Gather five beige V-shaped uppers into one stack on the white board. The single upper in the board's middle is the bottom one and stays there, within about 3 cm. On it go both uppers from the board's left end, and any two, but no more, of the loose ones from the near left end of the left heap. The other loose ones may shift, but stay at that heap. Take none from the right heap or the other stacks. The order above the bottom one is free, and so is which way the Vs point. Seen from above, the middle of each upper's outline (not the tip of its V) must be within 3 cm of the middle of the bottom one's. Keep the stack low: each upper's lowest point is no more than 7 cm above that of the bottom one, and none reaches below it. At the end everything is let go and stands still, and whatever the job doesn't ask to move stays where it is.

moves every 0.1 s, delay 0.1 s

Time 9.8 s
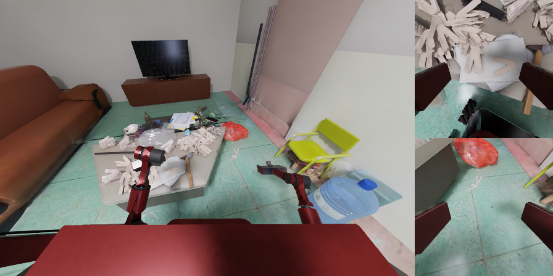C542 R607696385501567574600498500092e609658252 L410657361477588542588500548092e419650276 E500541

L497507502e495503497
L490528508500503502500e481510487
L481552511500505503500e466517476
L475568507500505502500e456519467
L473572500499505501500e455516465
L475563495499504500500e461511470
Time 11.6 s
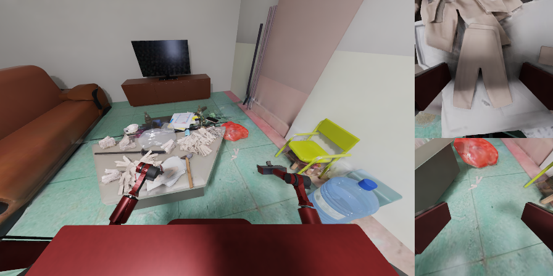C542 R607696385501567574600498500092e609658252 L396699367484591537591500541092e397656266 E500541

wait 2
L499500500500500500495
L499500500500500500495
L500500500500500500490
L500500500500500500495
L500500500500500500490
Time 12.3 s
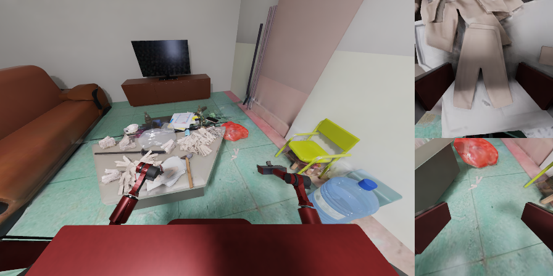C542 R607696385501567574600498500092e609658252 L396699367484591537591500541082e397656266 E500541

L500500500500500500495
L500500500500500500490
L500500500500500500495
L500500500500500500490
L500500500500500500495
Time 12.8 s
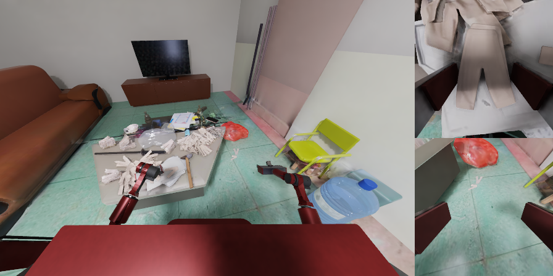C542 R607696385501567574600498500092e609658252 L396699367484591537591500541065e397656266 E500541

L500500500500500500490
L500500500500500500495
L500500500500500500490
L500500500500500500495
L500500500500500500495
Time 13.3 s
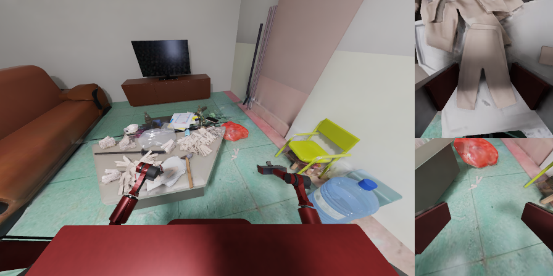C542 R607696385501567574600498500092e609658252 L396699367484591537591500541065e397656266 E500541

L501494499500500500495
L501488498500500500505
L501486498
L501487498
L501487498
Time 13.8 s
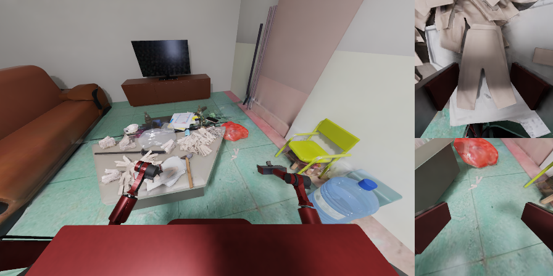C542 R607696385501567574600498500092e609658252 L396695366483592537591500542065e398656267 E500541

L501486498
L501486498
L501490499
L501496500
hold
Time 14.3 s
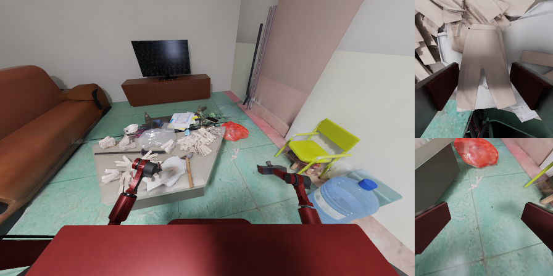C542 R607696385501567574600498500092e609658252 L396689365484592537591500541065e398655269 E500541

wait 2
L504500502e499500501
L514501507500499498500e498497508
L526502513499498495500e496494517
L535502518498497495500e495490526
L539502519497496495500e494486531
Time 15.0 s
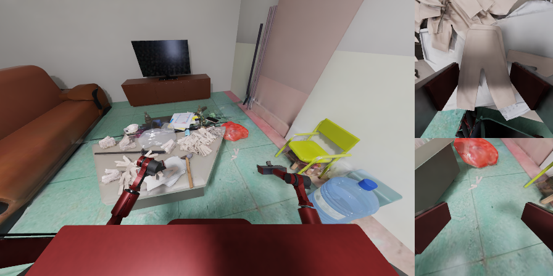C542 R606696385501567574600498500092e609658252 L407690370488593535589495545065e397652276 E500541

L539503517497495496500e494483534
L534503514496493497500e494481535
L527504511495491499500e494478535
L519504509495490501500e494478533
L511503507496491502500e495479529
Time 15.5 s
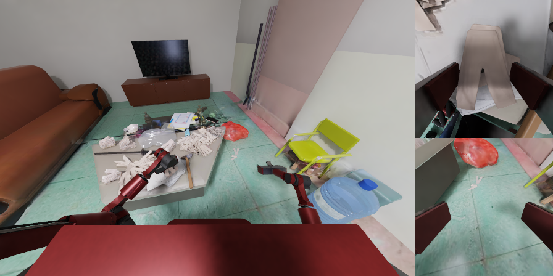C542 R607696385501567574600498500092e609658252 L425693376487596525581496559065e394643293 E500541

L504502505497491502500e495482523
L500501503498492502500e496486517
L499500502499496502500e498491510
Le499497504
hold
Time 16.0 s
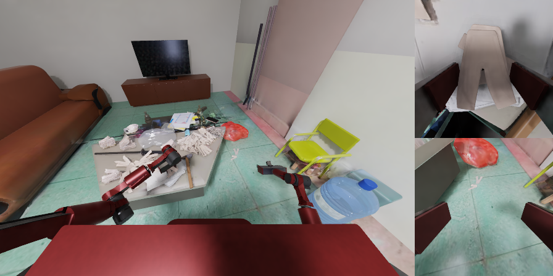C542 R606696385501567574600498500092e609658252 L426694378482596520574500567065e393636301 E500541

hold
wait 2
L500506501e501500500
L500516501499499500500e504500500
L500517501498500500500e505500500
L500507500e503500501
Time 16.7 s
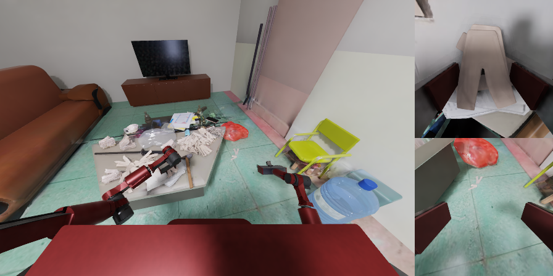C542 R606696385501567574600498500092e609658252 L425699378481597518574502568065e393636302 E500541

L501501500
hold
hold
hold
L500494500500500500514
L500488500500500500510
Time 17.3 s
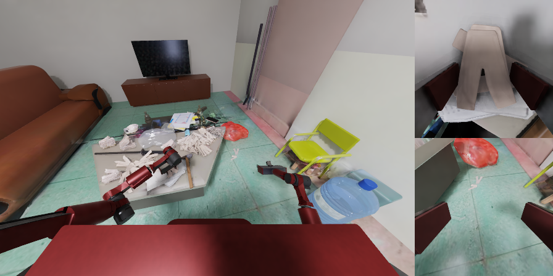C542 R606696385501567574600498500092e609658252 L425698378482597518574502567075e394636302 E500541

L500486500
L500492500
hold
hold
hold
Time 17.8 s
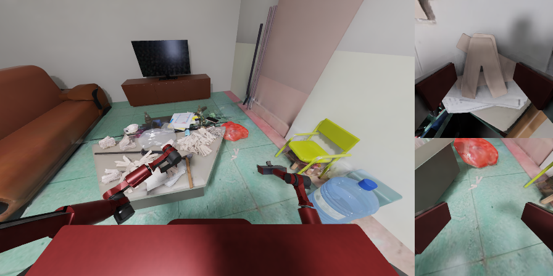C542 R606696385501567574600498500092e609658252 L426695378482597518574501567076e394635302 E500541

L500494500500500500460
L500488500500500500460
L500486500500500500484
L500486500500500500495
L500486500
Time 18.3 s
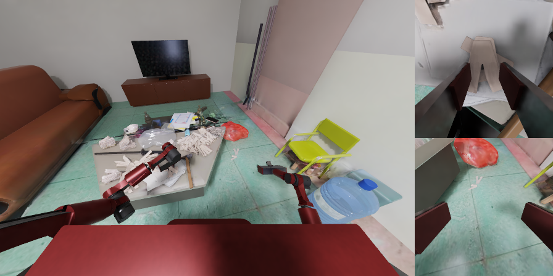C542 R606696385501567574600498500092e609658252 L426689378482597518574501567036e394634303 E500541

L500487500
L500490501
L500495501
hold
hold
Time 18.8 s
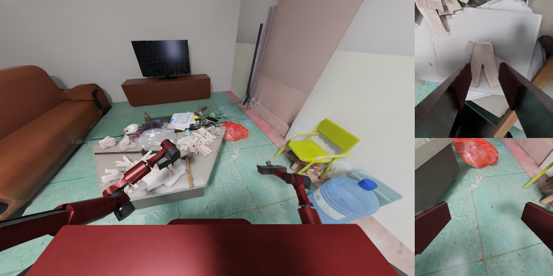C542 R606696385501567574600498500092e609658252 L426685378482597518574501567036e393633304 E500541

hold
L495500500e499500500
L482500501498498500500e495500499
L465501502495496499500e491499499
L450500502494496498500e486499498
L439500500493495497500e482499497
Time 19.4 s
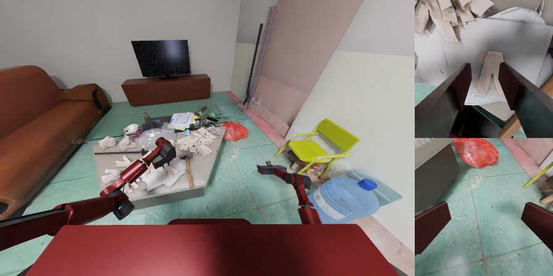C542 R607696385501567574600498500092e609658252 L412685379483598512572504570036e389633304 E500541

L432501495492494495500e481499496
L429500490492494493500e480499495
L430500485492494491500e479498494
L434501481494494490500e479498494
L440500478496494489500e481499493
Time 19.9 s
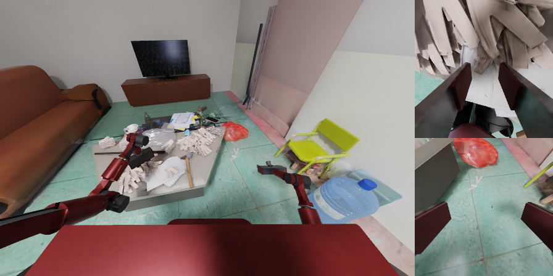C542 R607696385501567574600498500092e609658252 L374685373496600496565505575036e379633301 E500541

L448500477497495489500e484498494
L458500479498496490500e486498495
L468500482500497491500e488498495
L477499486501498493500e492499496
L487500492500499496500e495499498
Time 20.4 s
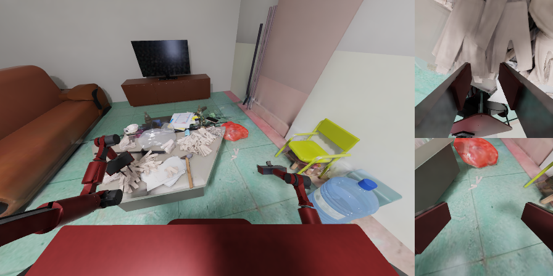C542 R606696385501567574600498500092e609658252 L352686362514599494561496579036e372632298 E500541

L496500497e498499500
hold
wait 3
L502508501499500498500e499498502
L506522502497501494500e496493505
L507523501497502493500e496492506
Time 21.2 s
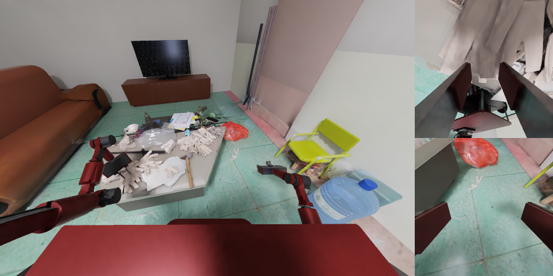C542 R607696385501567574600498500092e609658252 L353690362520597490561495579036e371631298 E500541

L503510500499501497500e498496503
hold
hold
hold
hold
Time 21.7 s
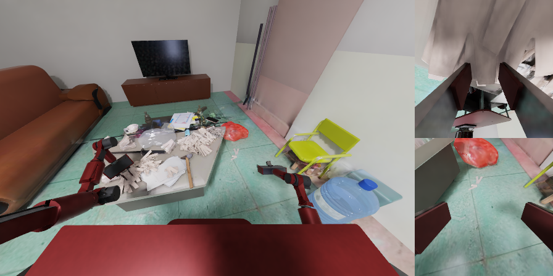C542 R607696385501567574600498500092e609658252 L354693362523597489562494578036e370631299 E500541

L500501500502499503500
L500502501505499506500
L501502500503500504500
L500501499
hold
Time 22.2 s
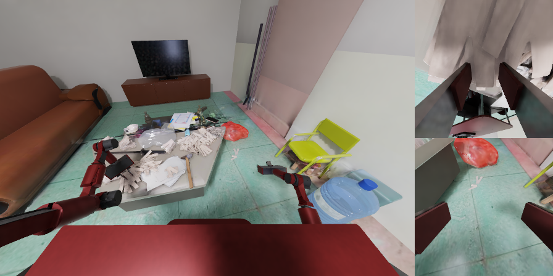C542 R607696385501567574600498500092e609658252 L353693362518598494562494578035e372634296 E500541

hold
L500500500500500500495
L500500500500500500495
L500500500500500500490
L500500500500500500495
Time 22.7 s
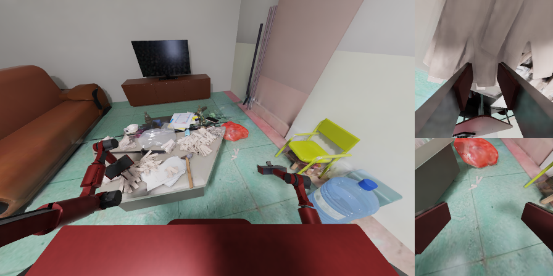C542 R607696385501567574600498500092e609658252 L353693362518598494562494578026e372634296 E500541

L500500500500500500490
L500500500500500500495
L500500500500500500490
L500500500500500500495
L500500500500500500490
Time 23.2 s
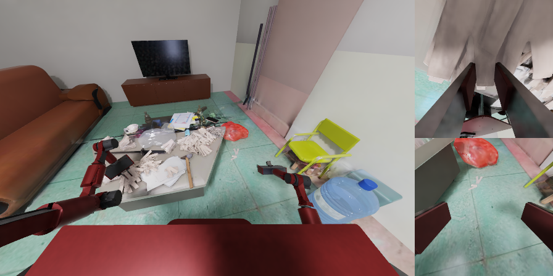C542 R607696385501567574600498500092e609658252 L353693362518598494562494578023e372634296 E500541

L500500500500500500495
L500500500500500500495
L502496495500500500495
L504492492500500500505
L504495490
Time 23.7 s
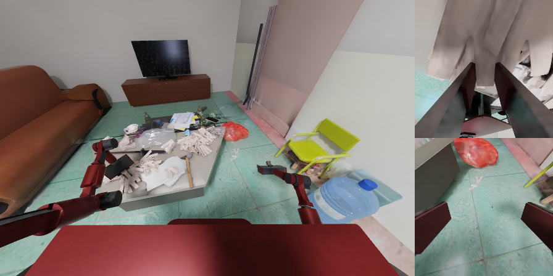C542 R607696385501567574600498500092e609658252 L354691361517598494562494578023e372635295 E500541

L502497490
L502498490
L502498491
L501498493
L502494495
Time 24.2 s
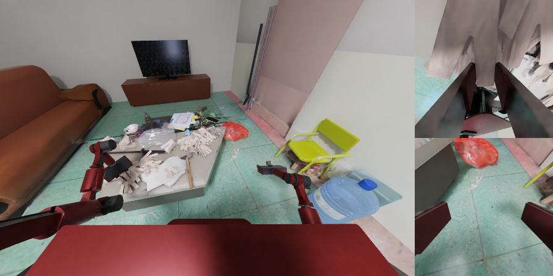C542 R607696385501567574600498500092e609658252 L355690356517598494562494578023e374638292 E500541

L504489496
L504488497
L504488497
L505487497
L503492498
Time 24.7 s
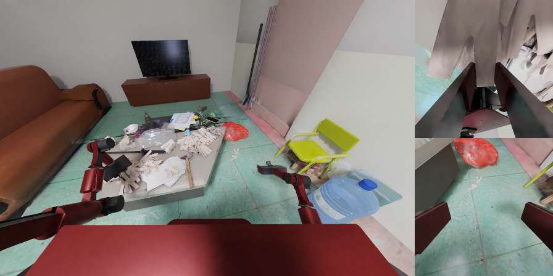C542 R607696385501567574600498500092e609658252 L357684354517598494562494578023e375638292 E500541

L501498499
hold
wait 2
L503500502e501500501
L511501509500499501500e503499502
L523502518501498503500e506499505
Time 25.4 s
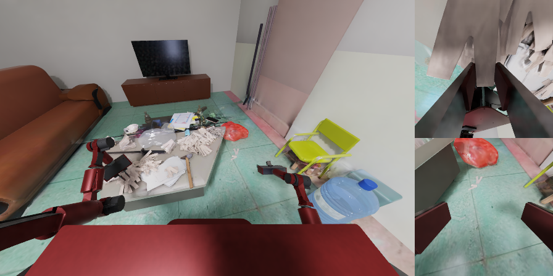C542 R607696385501567574600498500092e609658252 L359683355516598494561495579023e377638293 E500541

L534502524501498504500e509498507
L545503528501498504500e511497509
L555503530502498504500e513497510
L563503528503497504500e515497510
L568503525504497503500e517497510
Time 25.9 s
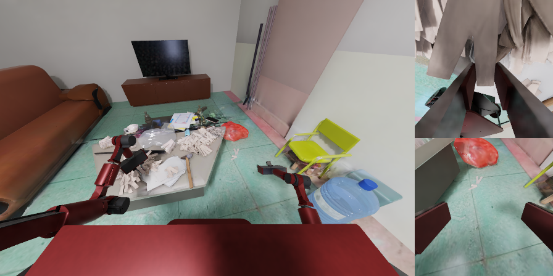C542 R607696385501567574600498500092e609658252 L386685370509600498556497583023e382637297 E500541

L571503521504498502500e517496510
L571503516504498502500e517495510
L567503510504497501500e517496509
L560503505503498500500e515496507
L551502502503499500500e513496506
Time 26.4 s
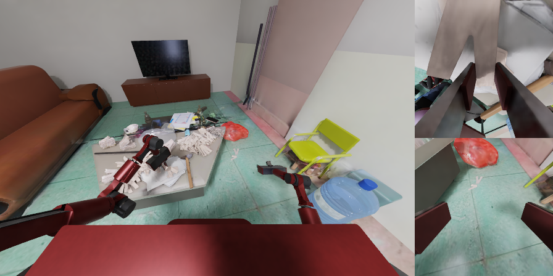C542 R607696385501567574600498500092e609658252 L422687377506600506551492586023e391635302 E500541

L538501500e510498504
L521501499501499500500e506498502
L507500500e501500500
hold
hold
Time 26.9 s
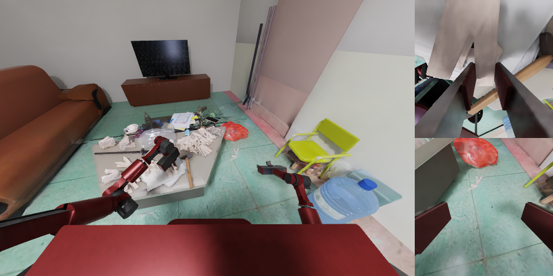C542 R606696385501567574600498500092e609658252 L433687377506600508549490586024e394634303 E500541

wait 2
L501511500500501499500e499503497
L501530501501501498500e498508491
L500533500e499509490
L500516499e500504495
L500503499
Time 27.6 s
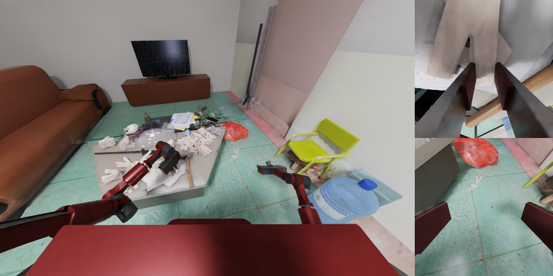C542 R606696385501567574600498500092e609658252 L434698377509599508549489586024e394636301 E500541

hold
hold
hold
L500493501500500499514
L500488500500500499511
L500486500
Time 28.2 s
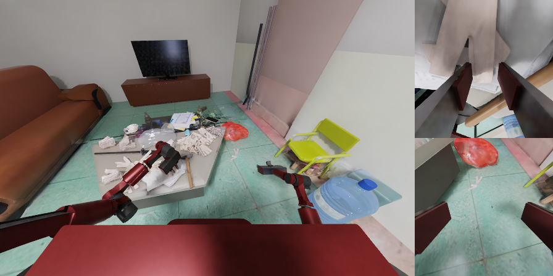C542 R606696385501567574600498500092e609658252 L434695378510599509550488586035e394636302 E500541

L500486500
L500492500
L500492500
L500488500
L500486500
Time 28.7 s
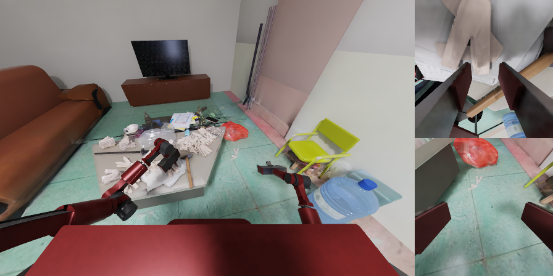C542 R606696385501567574600498500092e609658252 L434689378510599509550488586035e394635303 E500541

L500486500
L500491501
L500497500
hold
hold
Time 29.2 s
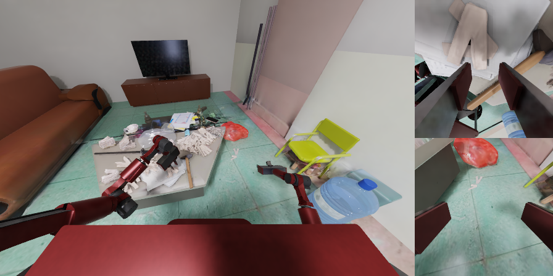C542 R606696385501567574600498500092e609658252 L434685378510599509550487586035e393634304 E500541

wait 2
L494500501e499500500
L480501503500501502500e495501498
L463502504500502503500e491501497
L447502504499503504500e487502495
L434503501498503505500e485502494
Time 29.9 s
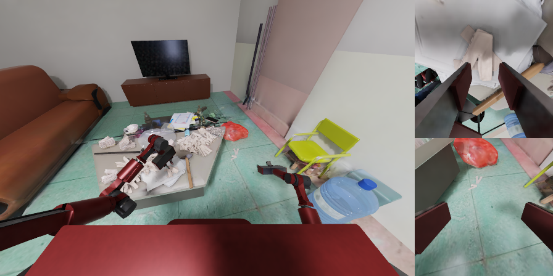C542 R607696385501567574600498500092e609658252 L419685379506599508553490584035e390634302 E500541

L427503497497503505500e483503493
L423503491497504504500e481502492
L423502486496504504500e481503491
L428501482495503504500e483501492
L437500481496503502500e485501492
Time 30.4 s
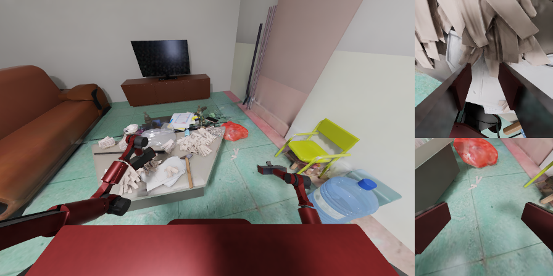C542 R607696385501567574600498500092e609658252 L379686374498600502561500579035e381636298 E500541

L447500481497503501500e488502493
L461500484497502501500e491501495
L478500490e494500497
L493500497e498500499
hold
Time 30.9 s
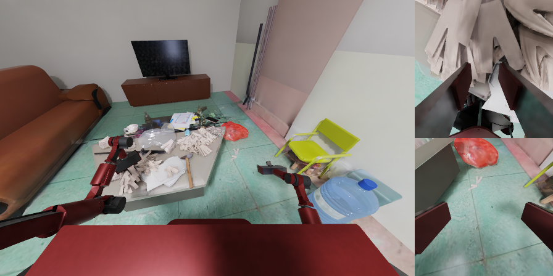C542 R606696385501567574600498500092e609658252 L361687368497600498563504577035e376636296 E500541

hold
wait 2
L500510501500498500500e501501499
L501530502500495498500e503503498
L501533501499494498500e503503498
L501515500499497499500e502501500
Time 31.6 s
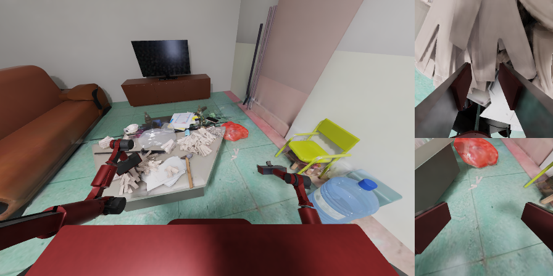C542 R607696385501567574600498500092e609658252 L360696367498600496559505581035e377637295 E500541

L501503500
hold
hold
hold
L500499500500500500495
L500500500500500500495
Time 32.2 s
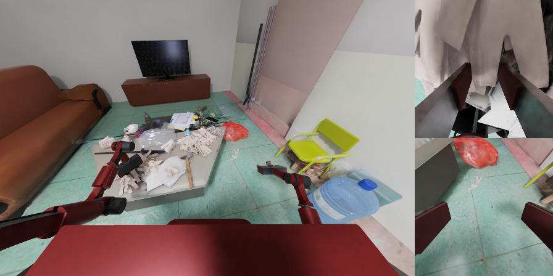C542 R607696385501567574600498500092e609658252 L361697367498600496558504581032e377637295 E500541

L500500500500500500490
L500500500500500500495
L500500500500500500490
L500499500500500500495
L500500500500500500490
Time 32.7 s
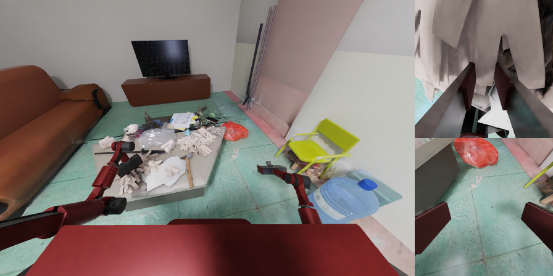C542 R607696385501567574600498500092e609658252 L361697368498600496558504581024e377637295 E500541

L500500500500500500495
L500500500500500500495
L501498494498505500495
L503497488496509501505
L502498491497506501500
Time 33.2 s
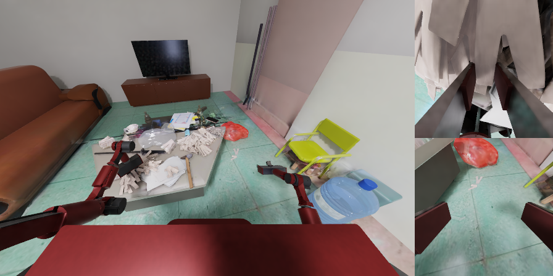C542 R607696385501567574600498500092e609658252 L362696366497600494564506577024e377637295 E500541

L503498492497505499500
L505497490496507498500
L506496488495508498500
L504498492497505499500
L506498495499501499500
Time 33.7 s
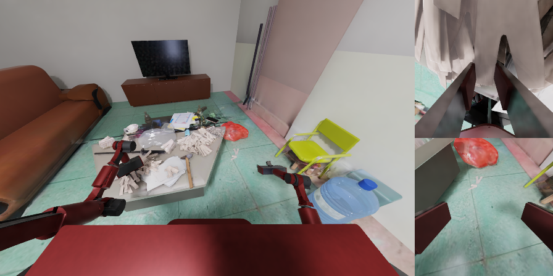C542 R607696385501567574600498500092e609658252 L364695361499599488572510569024e377638294 E500541

L510497493500500498500
L511497492500500497500
L511497493500500497500
L510497494500500497500
L508498495
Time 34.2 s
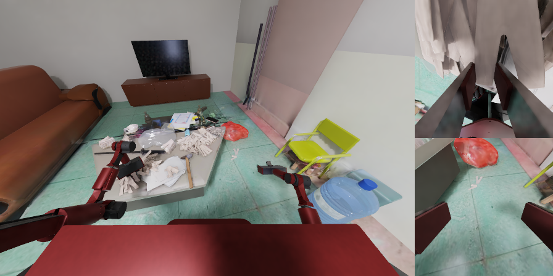C542 R607696385501567574600498500092e609658252 L369693358503599487573506568024e378639292 E500541

L505493497
L503489497
L503487498
L503487498
L503487498
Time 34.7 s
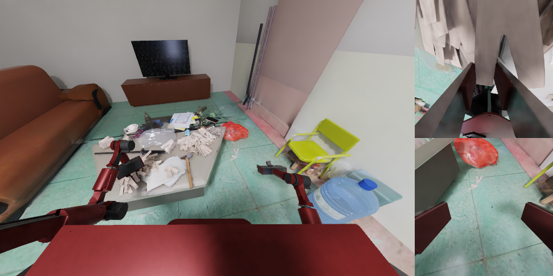C542 R607696385501567574600498500092e609658252 L371688355504599487573506568024e379640292 E500541

L504487498
L504487498
L502493499
hold
hold
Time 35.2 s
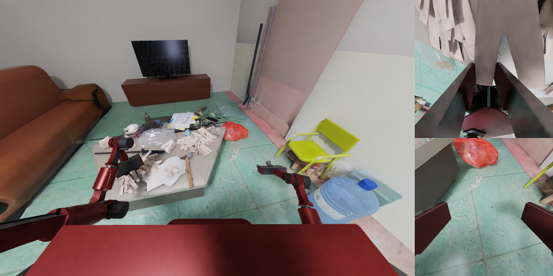C542 R607696385501567574600498500092e609658252 L373683355504599487573506568024e381639294 E500541

hold
L506500503e501498503
L523502512499503500500e505495509
L545503521499507501500e511490517
L561504526499508502500e516487522
L570504525499509503500e519483525
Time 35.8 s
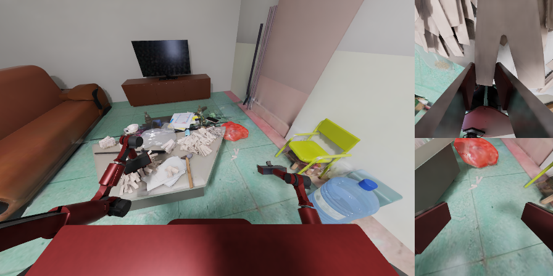C542 R607696385501567574600498500092e609658252 L390685362501599485577509563024e385636299 E500541

L571504520500509505500e521482525
L565504514500508506500e521482523
L554504509500506506500e520483520
L539503505501504505500e515486514
L522501502501503503500e508492508
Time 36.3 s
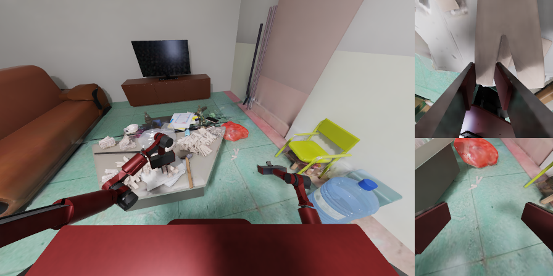C542 R607696385501567574600498500092e609658252 L422687369489598485583517553024e394627310 E500541

L508500501e503497503
hold
hold
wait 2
L500509500e500502498
L500524501500500499500e501505496
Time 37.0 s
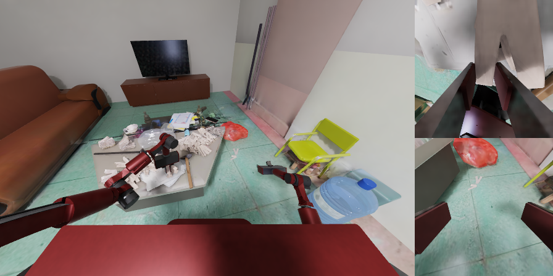C542 R606696385501567574600498500092e609658252 L424688369488598486583517552024e396626311 E500541

L500526501e501505496
L500513499e500503497
L500502500
hold
hold
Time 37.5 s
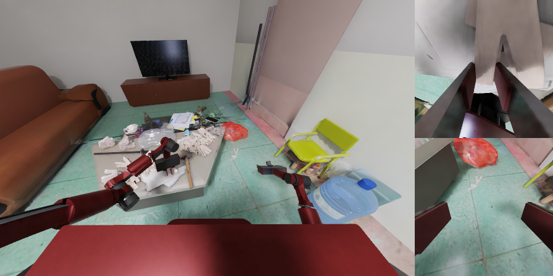C542 R606696385501567574600498500092e609658252 L424696369489598485583517553024e396627310 E500541

hold
L500494500500500500514
L500488500500500500510
L500486500
L500486500
L500487500
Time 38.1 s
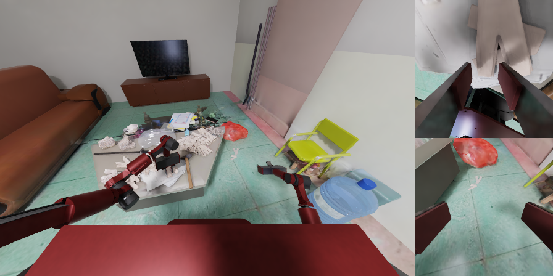C542 R606696385501567574600498500092e609658252 L424690369489598486584517552034e396626311 E500541

L500487500
L500486500
L500486500
L499486500
L499486500
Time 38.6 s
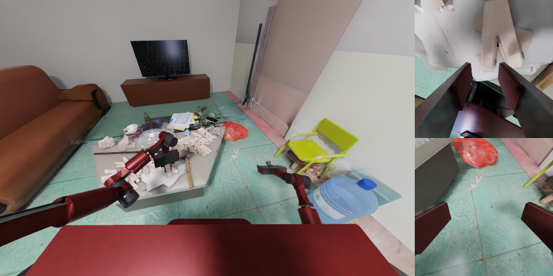C542 R606696385501567574600498500092e609658252 L424683369489598486584517552034e396625312 E500541

L500493500
hold
hold
hold
hold
